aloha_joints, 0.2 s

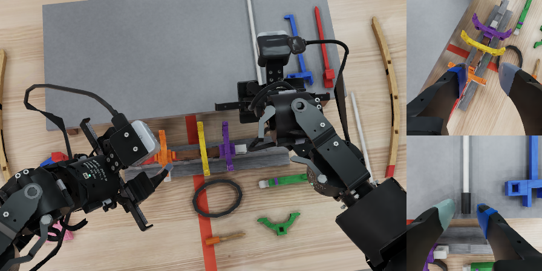R joints 30 16 -38 73 32 -30 -48, 384 -114 101, 49 -1 -87, -2 -100 -1, 27. L joints -26 -49 51 99 -43 -25 24, 283 56 169, 32 -69 -65, -91 -42 0, 33. Camera 130 14 824, 26 -3 -97, -12 -99 0
[-0.450, -0.860, 0.897, 1.719, -0.745, -0.429, 0.420, 0.33, 0.526, 0.275, -0.664, 1.268, 0.564, -0.532, -0.832, 0.27]

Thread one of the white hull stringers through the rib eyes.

[-0.450, -0.860, 0.897, 1.719, -0.745, -0.428, 0.420, 0.34, 0.528, 0.258, -0.659, 1.221, 0.565, -0.515, -0.797, 0.22]
